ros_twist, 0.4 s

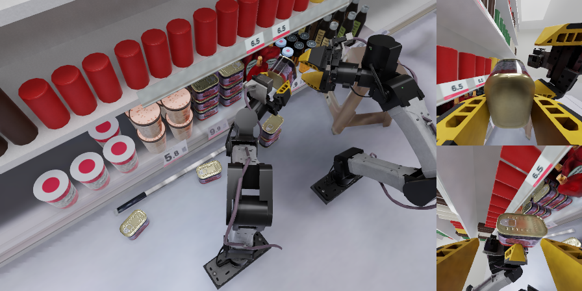R 245 -160 484, 84 51 -20, 3 -41 -91, 93. L 282 -105 440, 24 -91 35, -97 -22 10, 51. Camera -108 379 1060, 43 -30 -86, -57 -82 0

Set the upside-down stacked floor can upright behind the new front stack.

right_twist: {linear: {x: 0.001, y: 0.000, z: 0.005}, angular: {x: 0.00, y: -0.01, z: -0.01}}
right_gripper: {position: 0.094}
left_twist: {linear: {x: -0.001, y: -0.001, z: -0.001}, angular: {x: 0.00, y: 0.02, z: 0.02}}
left_gripper: {position: 0.038}
